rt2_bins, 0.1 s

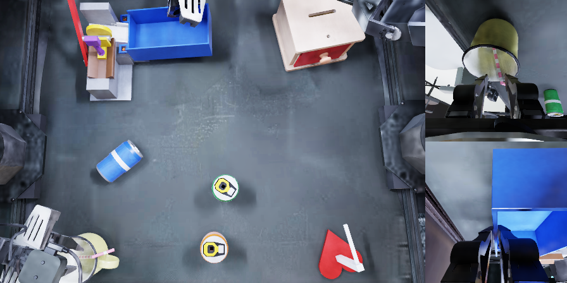R 308 88 76, 0 55 -83, -100 2 1, 3. L -207 263 105, -27 -47 -84, 94 -32 -12, 25. Camera -108 3 744, 18 0 -98, -2 -100 0

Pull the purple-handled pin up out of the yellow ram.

0 128 128 126 128 128 128 255 130 131 133 127 127 131 148
